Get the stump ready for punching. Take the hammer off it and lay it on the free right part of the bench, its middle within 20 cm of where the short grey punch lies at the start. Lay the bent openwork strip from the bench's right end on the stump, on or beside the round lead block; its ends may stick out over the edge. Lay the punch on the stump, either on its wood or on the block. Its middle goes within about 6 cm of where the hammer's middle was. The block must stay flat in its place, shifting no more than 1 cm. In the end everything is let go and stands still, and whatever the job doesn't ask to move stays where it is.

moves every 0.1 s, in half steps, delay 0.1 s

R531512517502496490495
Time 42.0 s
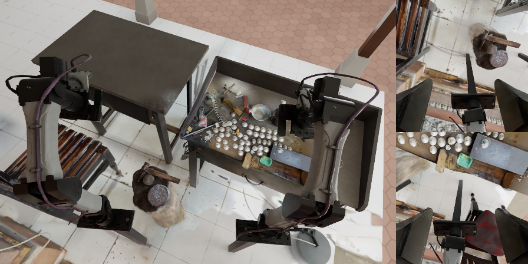C558 R586666355502589545600501493087 L411664366505588547600498494087

R561522537502492480495
R601548549496494474488
R625568556490498472490
R640586554484502472485
R645588552481502471490
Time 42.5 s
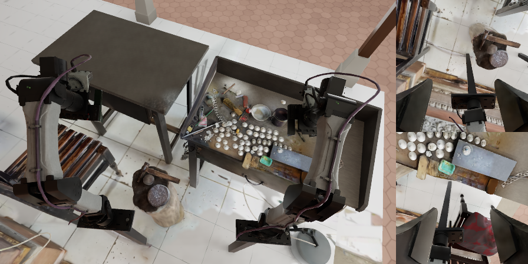C558 R603676362511591541599491493069 L411664366505588547600498494087

R644586550481500471484
R646586548481500469489
R644586544479500470484
R646584543479500470490
R647576547481502469485
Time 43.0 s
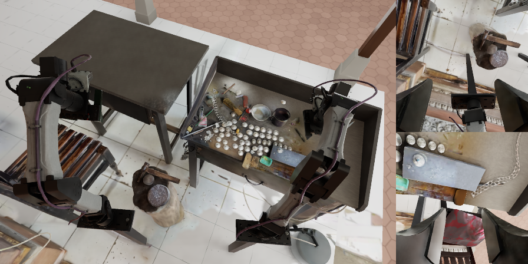C558 R629698370523594525597477494044 L411664366505588547600498494087

R652568552484502468490
R652568552486502467485
R649574551487502469490
R631584539484504472491
R612590529483504475500
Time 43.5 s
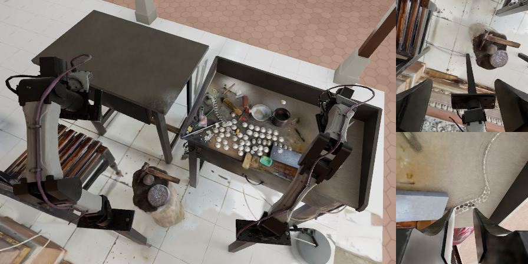C558 R653715380536592516593464494025 L411664366505588547600498494087

R577580513483502481500
R553568502486502486500
R536532498492500490500
R528508499496500491500
R523496497497502493500
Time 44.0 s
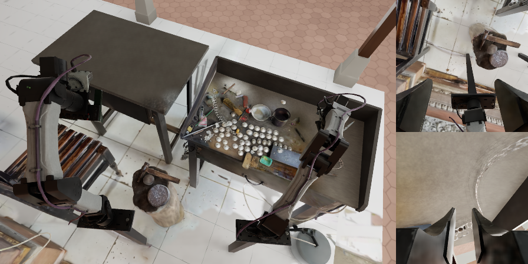C558 R663730382542590508591458497022 L411664366505588547600498494087

R520496496497502493500
R517496495496502495500
R516498496496502495500
R513500495
R507504491
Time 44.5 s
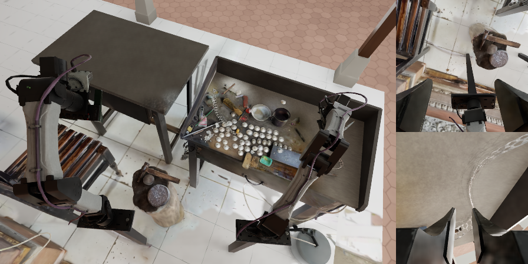C558 R665729383545589508590456496022 L411664366505588547600498494087

R501506491
R498504494
R497502497
R497500497
R497500497
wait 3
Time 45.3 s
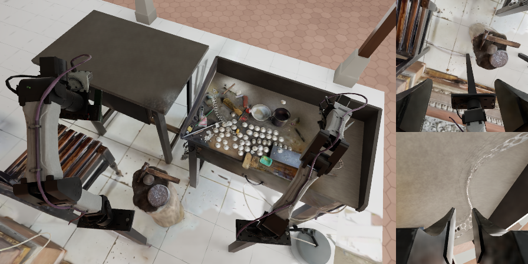C558 R666730382545589507589455496022 L411664366505588547600498494087

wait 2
R512512493502500499500
R527524487504500498500
R524526486
R524534486
R519534494
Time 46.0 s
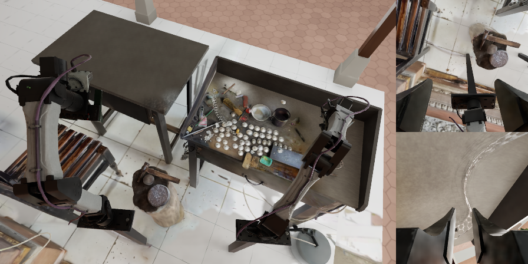C558 R669732378545589505589455496022 L411664366505588547600498494087

R513530499
R511528506
R513526510506500500500
R511530511
R508532510
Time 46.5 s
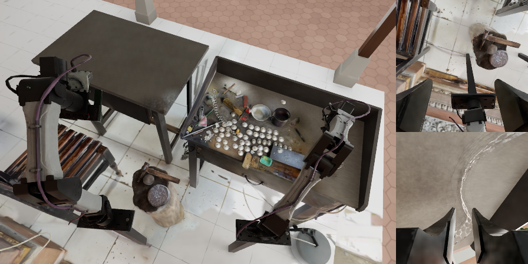C558 R671736377545589504589455496022 L411664366505588547600498494087

R506528510
R507522512506498500500
R506522510506498500500
R503524507
R502524506
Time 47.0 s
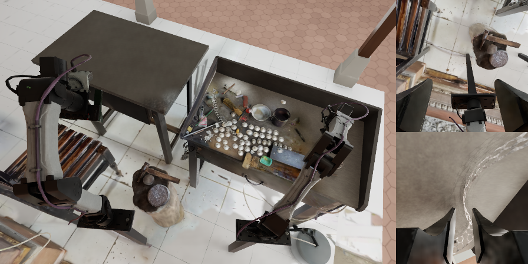C558 R672739377546589504589455496022 L411664366505588547600498494087

R500522504
R500522504503500503477
R497522503503500503477
R497522503503500503491
R497520503
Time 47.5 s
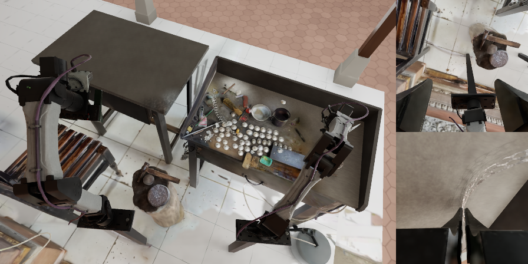C558 R673739377546589504589454497002 L411664366505588547600498494087

R495520504
R495520504
R497520503
R497520503
R497520503
R495520504
R497520503
R497520503
R495520504
R497520503
R485496485496500510498
R473474466485500517498
R488424481499510507498
R508374503515522494498
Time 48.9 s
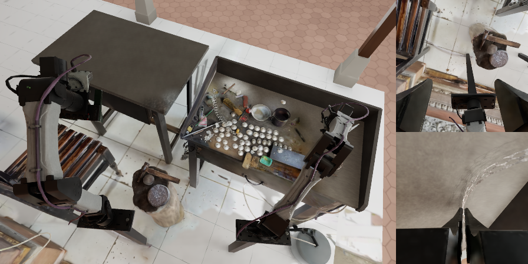C558 R671737375543590501590457498002 L411664366505588547600498494087

R465376504520532490498
R408400487517538493498
R349438455504540500498
R317442455502540499498
R316440460505542496498 L511508511505482491500
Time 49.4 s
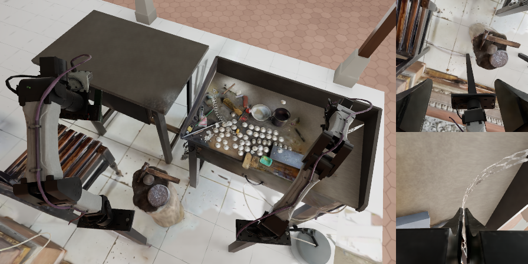C558 R655727372543590497588457481002 L411664366505588547600498494087

R324444457506546493498 L521516519509466481500
R331450449505548491498 L536534513509456475500
R331456443503550492498 L547536504510454472500
R328458442503550492498 L552538496510452472493
R328456442503550492498 L553540497510452472493
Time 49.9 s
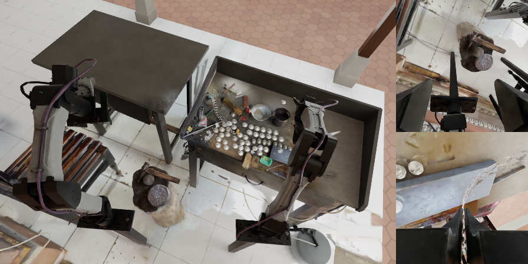C558 R620725366541590488583458463002 L419674365508589545598484514085

R331456438501550493498 L550542501510450472493
R332458436501550491498 L549544503509450470500
R333460433500550494498 L549544503509448470495
R331462432500550496498 L550544505509448470500
R329466433499550498498 L551542507509448470494
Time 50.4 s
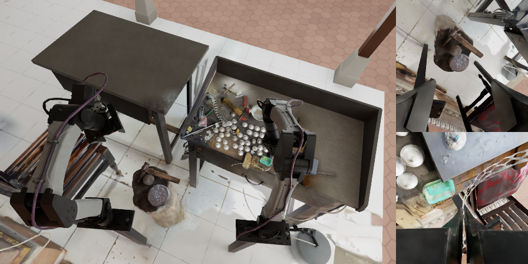C558 R587724361541589481572455447002 L430687362511589545586469540076

R327468434500550500498 L549542508509448470500
R327478438498550501498 L550542510509448470495
R327486444497550503498 L550542510508446468500
R328502452495550504498 L550540512510446468495
R329516459493550505498 L550540512510446468500
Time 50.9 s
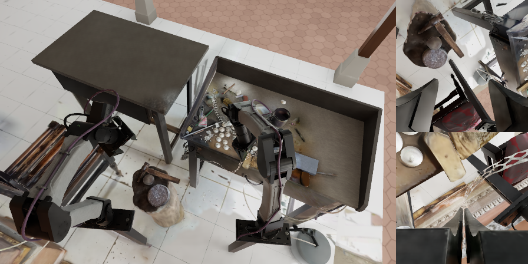C558 R555724356536591478562459433002 L439700360513588545568459560070

R335530458492550506498 L549538514512448467494
R339534461490550508498 L549538519512448467500
R345540465490550506498 L549538525516454470495
R345546471492548508498 L552536530521460472500
R356548476493542505498 L555556518516474480500
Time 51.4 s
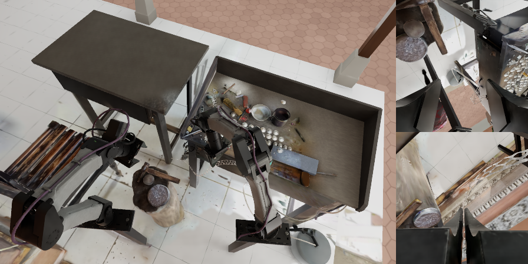C558 R520737351526592470546461421002 L450715358516586548542450576062

R366548474493536505498 L559574506509486490500
R394534479495526504498 L545578494501494497500
R418524480494520502498 L530576490495498504500
R452504483494516502498 L513538501
R472490486494512500498 L507512512506494500500
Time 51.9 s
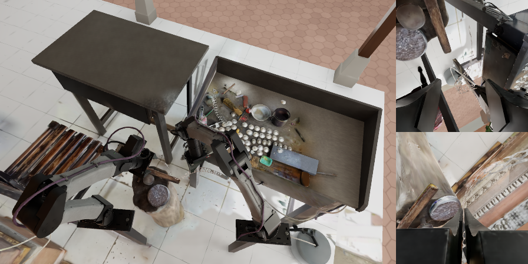C558 R501748350520593468539462416002 L458731353516589543541454579062

R487482484493510499498 L502496516508494499500
R490482482493508499498 L500496511506496500500
R494484481491506499498 L499500507
R495484478490506498498 L498500505
R496484480490504498498 L497500503
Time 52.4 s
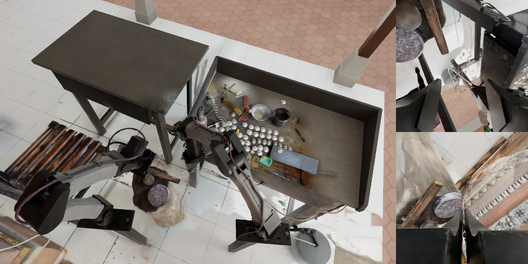C558 R499748350517593467537463415002 L459731355517587546539451578062

R500486480492502497498
R504492483494502496498
R508496488494500496498
R506498493
R505500496
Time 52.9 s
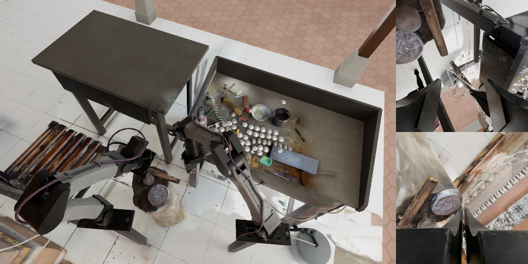C558 R499746348518592464535460415002 L459731355516587547539451578062

hold
hold
hold
L511506517503504497500
L524514536503508492500
L523526545503506492495
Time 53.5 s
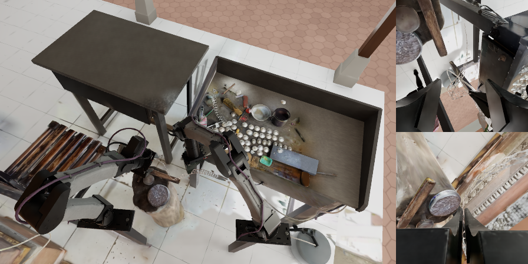C558 R499746347519591463535459416002 L459731356516587547539450578062

L522528543501508493495
L520510537505506491500
L518508532506506493491
L519508529504506494491
L514514524502504495494
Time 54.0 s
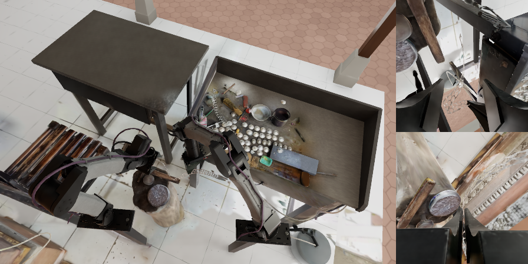C558 R499746347519591463535459416002 L462738361517587547539450577049

L510506520502504495500
L510502518502504495492
L508504514500504496492
L506514508497504499495
L503516507496504500500
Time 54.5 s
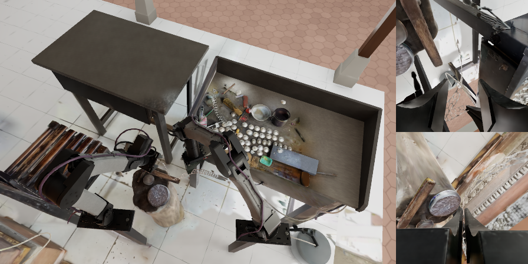C558 R499746347519591463535459416002 L462741362518587547539450577041

L503516507
L504508509
L504502509499504498489
L503500507499504498489
L503500507497504499494
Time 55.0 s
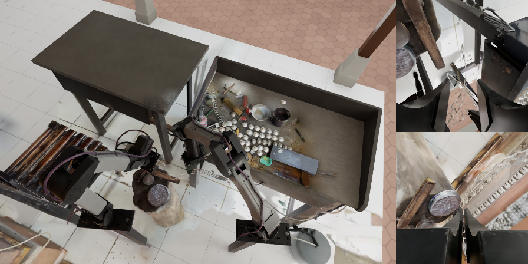C558 R499746347519591463535459416002 L462743362517587546540451578031

L503500507
L503500507
L506496508
L508492508501502497470
L507494506501502497470
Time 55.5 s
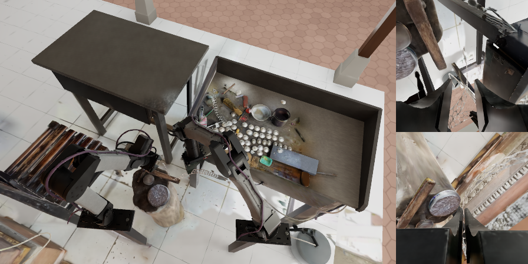C558 R499746347519591463535459416002 L462743363517588545540452578015

L503498501499500498486
hold
hold
hold
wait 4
R499500503503502501526
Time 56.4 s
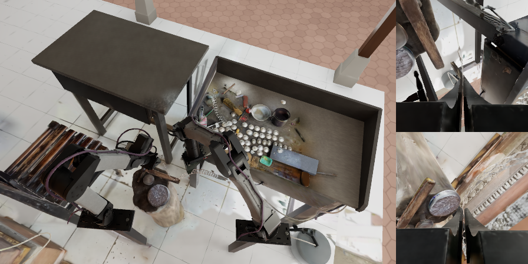C558 R499746347519591463535459416002 L462743363518587545540452578001

R501500502502502499526
R501500502502502499520
hold
hold
hold
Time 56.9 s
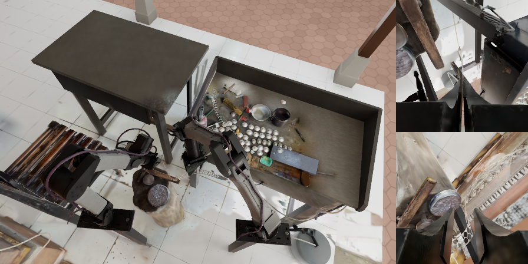C558 R499746348518591464535460416027 L462743363518587545540452578001

hold
R498474505505496511500
R492450512509492522500
R504432526522478521500
R517414545534466518500
R511416558546448511500 L504500488502532499500
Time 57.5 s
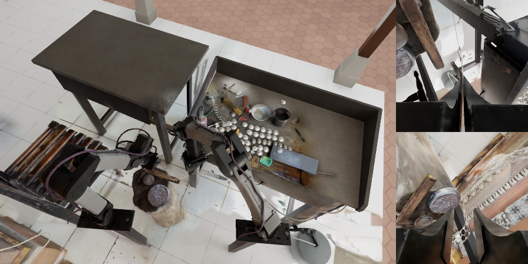C558 R499742349514594470543467416027 L463743363518587545540452578001

R507432562555432503500 L508502473502562499500
R494444563561422496500 L494506470503574501500
R478444566568416496500 L484510468503574501500
R460440564573412498500 L474514468503572501500
R451438568576412501500 L469518463500570500500
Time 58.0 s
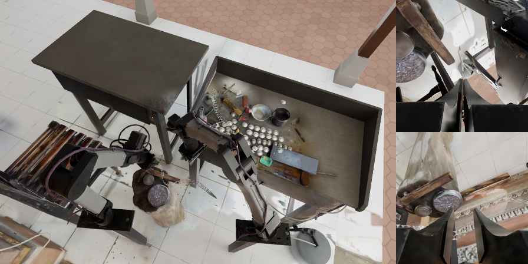C558 R497734359518598507575491435027 L459743361531587538562451562001

R436436570582416509500 L469516461498570501500
R422432574585416517500 L470514458497570499500
R414432569588418524500 L468508450490568498500
R404426566590420529500 L466506438482566494500
R399432555592420533506 L433500437475548493500
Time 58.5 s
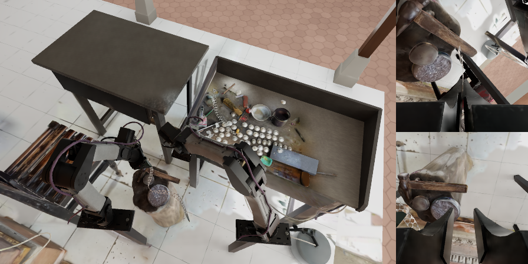C558 R490732363501590544597510476027 L452746357540588525578453541001

R389434546593418535506 L399496440468532492500
R392432537593418535507 L377488449466516490500
R389424529592418539500 L378480456465514489500
R393420519591416542505 L385474457466512486500
R394414510592412544500 L389472457463512485500
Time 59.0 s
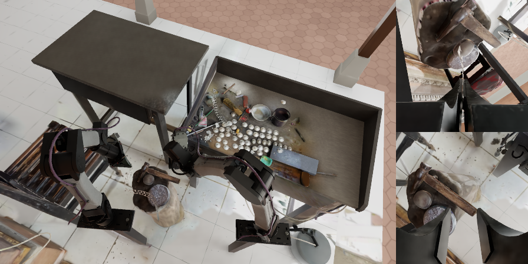C558 R478738364462565565592518536037 L424744358542590509579458544001

R396420500589410543500 L389476468467506483500
R403438491589410541500 L389480479470502486500
R427486487576418531505 L405488490478500490500
R448514485565426525505 L423494497486498493500
R457520496551438524505 L467496483486504493500
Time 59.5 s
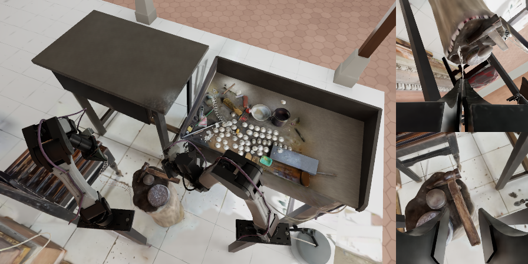C558 R467745360425540553560508579043 L397742365544589507575459552001

R458518502543448525500 L498496470485506491500
R450522506534454525500 L519496462483508490500
R438526513530460526500 L522496465485506491500
R442524522525470524500 L519498468485506491500
R453526528522480521500 L518498471488506492500
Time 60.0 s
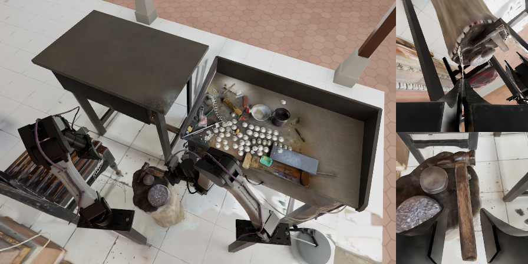C558 R463766358414536536540505591045 L395742364545589506575459552001

R467496525521486519500 L517498473488506492500
R472470522521490519500 L511498480491504495500
R475448519521492519500 L508498488495502498500
R474444520522492521500 L504500494
R475446519521492519500 L503500497
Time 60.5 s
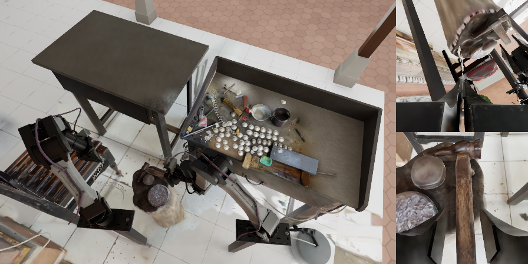C558 R462772359413536533537505593045 L396742361548588500575459553001

R475448519521494519500
R479454517518496516500
R484464513514498514500
R490474508510498509500
R496484506507498506500
